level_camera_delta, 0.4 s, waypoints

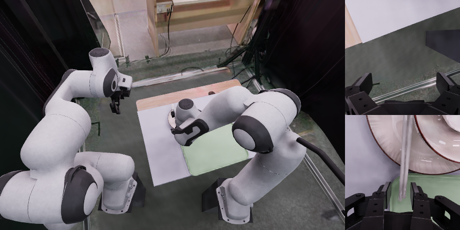R 77 1050 480, 0 100 0, 96 0 30, 27. L -243 804 520, 2 100 -4, -5 -4 -100, 85. Camera 1122, 2 86 50, 100 -2 0

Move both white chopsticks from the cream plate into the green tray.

R502506502500504499500
